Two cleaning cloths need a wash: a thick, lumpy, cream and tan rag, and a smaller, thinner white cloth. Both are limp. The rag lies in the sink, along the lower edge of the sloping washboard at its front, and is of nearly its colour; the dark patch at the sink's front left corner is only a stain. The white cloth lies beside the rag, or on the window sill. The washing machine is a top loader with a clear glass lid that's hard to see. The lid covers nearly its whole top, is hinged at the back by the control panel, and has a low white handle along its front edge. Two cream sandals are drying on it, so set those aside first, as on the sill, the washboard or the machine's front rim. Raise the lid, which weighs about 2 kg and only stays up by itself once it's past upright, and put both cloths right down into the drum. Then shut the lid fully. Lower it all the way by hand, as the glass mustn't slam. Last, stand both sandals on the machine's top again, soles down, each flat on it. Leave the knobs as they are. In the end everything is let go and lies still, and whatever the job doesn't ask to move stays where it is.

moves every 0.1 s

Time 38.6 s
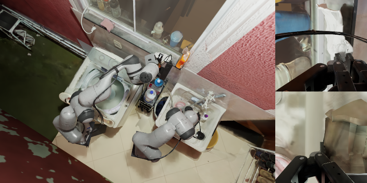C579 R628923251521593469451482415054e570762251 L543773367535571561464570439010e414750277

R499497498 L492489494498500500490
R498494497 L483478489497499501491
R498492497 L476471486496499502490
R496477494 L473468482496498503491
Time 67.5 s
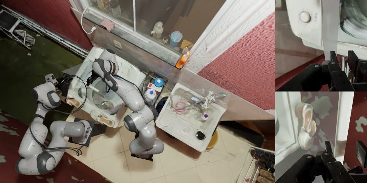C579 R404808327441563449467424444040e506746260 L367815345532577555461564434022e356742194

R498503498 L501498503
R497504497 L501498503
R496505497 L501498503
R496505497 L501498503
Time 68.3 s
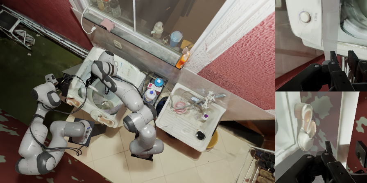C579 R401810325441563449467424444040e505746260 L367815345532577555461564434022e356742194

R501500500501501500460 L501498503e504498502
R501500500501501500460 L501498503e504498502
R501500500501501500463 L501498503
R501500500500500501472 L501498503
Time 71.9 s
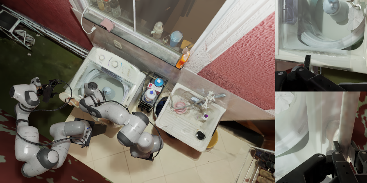C579 R387851300461591485453466419017e494738244 L344818321541588523458541419088e363739197

R496529493509500495490 L494518491493502499500
R496530494509500494490 L495519492494502499500
R497531495510500494490 L496519492494502499500
R497531496510500495490 L497519493493501499500
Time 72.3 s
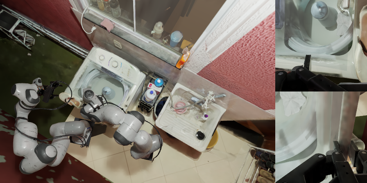C579 R385865297468595496451480415017e488741245 L342827318543589514457534416088e362736203

R498530497510501495490 L497519493493501499500
R499530498509501495490 L496519493493502499500
R500530499509501495490 L496519492494502498500
R500530500510500495490 L496519492494502498500
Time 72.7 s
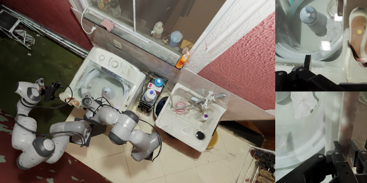C579 R384879296475597508450494414017e479746245 L341835315545589504455526415088e360732212

R501528501509500495490 L496519492494502499500
R501525502508500495490 L496519493493502499500
R502518502507500496490 L496519493493502499500
R502514502506500497490 L496519493493502499500
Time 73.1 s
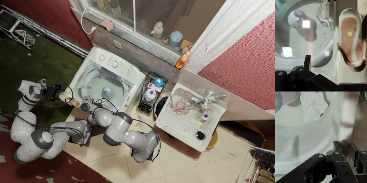C579 R384890296481597517450505414017e471751243 L339843312546588494453518414088e358729221

R502508502505500498490 L497517493494501499500
R502504502503500499490 L497514494495501499500
R502502502 L497510495497501499500
R502500502 L499505498
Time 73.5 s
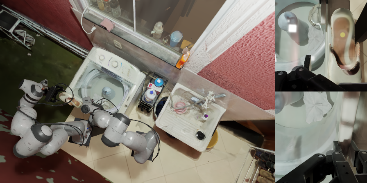C579 R384892296482596520450508414017e468753241 L338849310547587488452513413088e357728228

R502501502502500499490 L500504498498501499500
R502502502 L499506498
R502503502 L498508497497501499500
R502504502 L499507498
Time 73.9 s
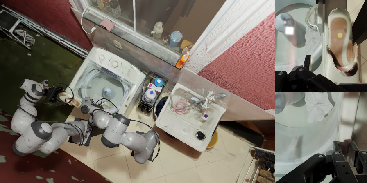C579 R384892296483596521449510414017e467753240 L338851309547587484451511413088e357728232

R502504502 L499506498498500499500
R502505502 L499505498
R502505502 L499503499
R502505502
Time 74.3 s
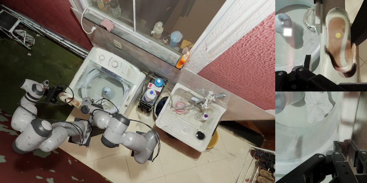C579 R384892296483596521449510414017e467753240 L337853308548586483451510413088e356727234

R502505502
R502505502
R502505502
R502505502
R502505502
R502505502
R502505502
R502505502
R502505502501499500524
R502505502501499500524
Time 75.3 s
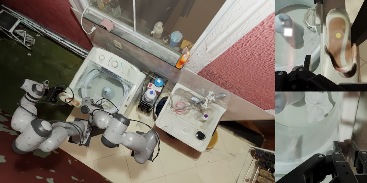C579 R385892296483596522450510414020e467753241 L337853308548586483451510413088e356727234

R502504502501500499524
R500500500500500500516
R500500500500500500507
hold
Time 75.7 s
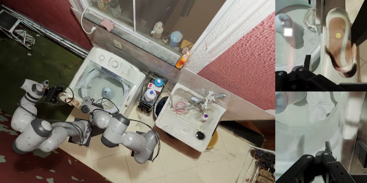C579 R385892298483596522449510415040e467753241 L337853308548586483451510413088e356727234

R502501499
R500501497
R500501497
R500500498
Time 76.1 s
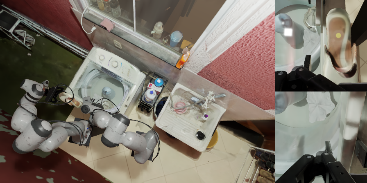C579 R385892297483596522449510415040e467753241 L337853308548586483451510413088e356727234

hold
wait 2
R501495499
R502491498
R506480494
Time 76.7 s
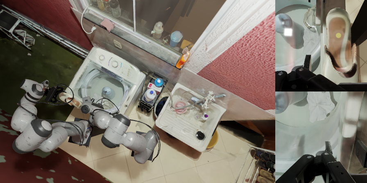C579 R386890297483596522449511414040e469751240 L337853308548586483451510413088e356727234

R509472490
R514470488
R517472488
R522481488498500497500
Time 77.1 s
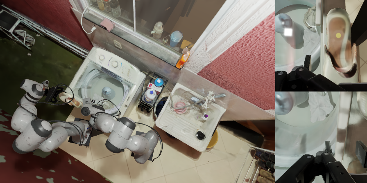C579 R391878292484596522449511414040e477742234 L337853308548586483451510413088e356727234

R526485487496500494500
R528488487495501492500
R528490487495501493500
R529492487496500493500
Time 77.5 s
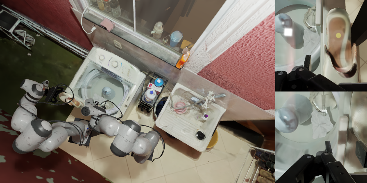C579 R403873287494599516450511414040e485736230 L337853308548586483451510413088e356727234

R529491488496500494500
R529491487496500493500
R529491485495500493500
R526493482495501493500 L504508497
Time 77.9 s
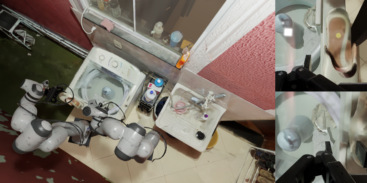C579 R415870280505599509450510414040e492733226 L337853308548586483451510413088e356727234

R525494480496501493500 L507515494
R522496476496500493540 L510521492
R519498473496500493540 L509520493
R514500471496501494540 L509519494
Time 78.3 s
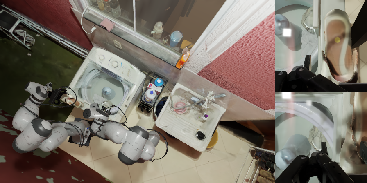C579 R424869270515599503451510413056e496730222 L341860305548586483451510413088e356727235

R512501470497501494536 L508519494
R509503472497501495527 L508518495
R507502476498501495519 L506515496
R504502482498500496510 L505512497
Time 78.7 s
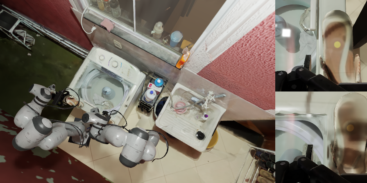C579 R428870259522597499452510413087e496730219 L344867302548586483451510413088e356727238

R502501491 L502507498
R501501492499501499500 L502506498
R502501492499501498500 L502505499
R502501490 L503507498
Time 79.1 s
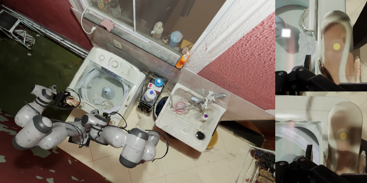C579 R429870255525597497452510413088e496730219 L345869301548586483451510413088e356727239

R501501492 L503506499
R502501493499500499500 L502505499
R502501493 L502504499
R501500493499500498500 L501505499
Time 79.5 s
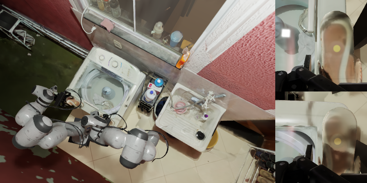C579 R430871252527596496452509413088e496730218 L346871301548586483451510413088e356727240

R501500495 L501505499
R500500498 L501503500
hold
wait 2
R502513499 L506512498
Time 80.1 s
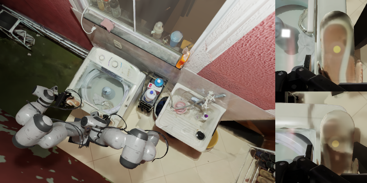C579 R430871251528596495452510413088e495730219 L347872301548586483451510413088e356727242

R506526498 L512523495500501500500
R509535498 L516532494
R509533500 L516530496
R507523501 L512521498
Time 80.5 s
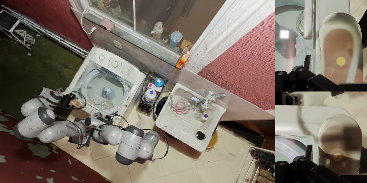C579 R434884250528596495452509413088e490732222 L353883298548586483451510414088e357728252

R505517501 L509516497
R503510501 L505509499
R502506501 L503506499
R501503501500500500460 L501503500500501500460
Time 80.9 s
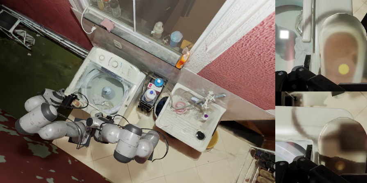C579 R435887249528596495452510413086e488734224 L355887297548586483451510414086e358729258

R500501501500500500460 L500501501500501500460
R500500501500500500460 L500500501500500500460
R500500501500499500460 L500500501499500500460
R500500501500499500460 L500500500499500500460
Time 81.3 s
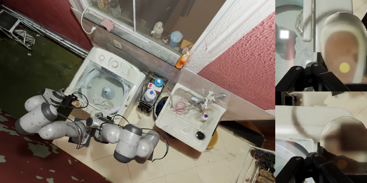C579 R435887250528596495452510413061e488734224 L355887298548586483450510414059e358729258

R501501500500499500460 L501500499499500500460
R501495500500500500460 L501494499500500500460
R501489499500500500460 L501488498500500500460
R500475498 L500475497
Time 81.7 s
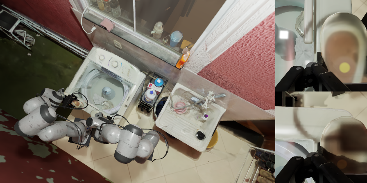C579 R435885250528596495452510413061e489733223 L355884298547586482450510414059e358728253

R497464497 L498466496
R498473497 L498476497
R500491498 L499493497
R500503500 L500505498
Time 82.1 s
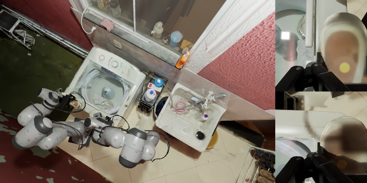C579 R435878249528596495452510413061e495730219 L355877296548586483450510414059e356727239

L500502502
R498496501 L499497503
R499497500 L500498501
hold
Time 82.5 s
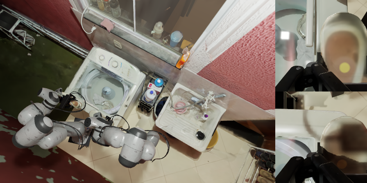C579 R434877249528596495452510413061e495730219 L354877297548586483450510414059e356727240

hold
hold
R504498512 L507499504
R508497525 L515499508
R512496535 L521498512
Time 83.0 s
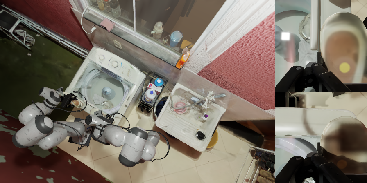C579 R437876255527596495452509413061e496730220 L358876299548586482450510414059e357727240

R511497533 L520499512
R510498529 L518499511
R510498530 L518499511
R511498532 L519499511
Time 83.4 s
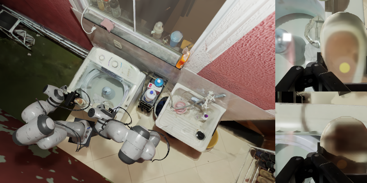C579 R441875268527596495452509413061e497730223 L366875303548586482450510414059e358727241

R510498532 L519499511
R509498531 L519499511
R510498531 L518499512
R510498531 L518500512
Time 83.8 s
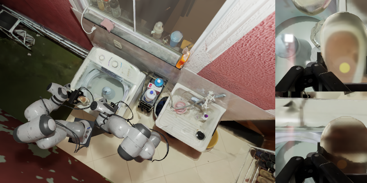C579 R445874280527596495452509413061e497731227 L374875307548586483450510414059e359727243

R510498531500499499490 L518500512
R510498531 L519501511
R510498531 L519501511
R511498532 L518503511
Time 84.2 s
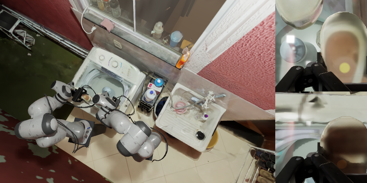C579 R450873293528596495452509413061e496733231 L382874311548586482450510414059e361727247

R511498532 L518504511
R510502531 L517507511500499500490
R510506530 L517509511
R509514528 L516512510
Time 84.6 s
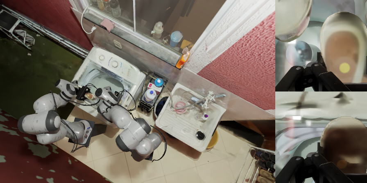C579 R454874305528596495452509413061e495735236 L389877315548586483451510414059e364727253

R508518528 L516513510
R505517517 L509513507
R502512507 L503512504
R499507501 L499509501
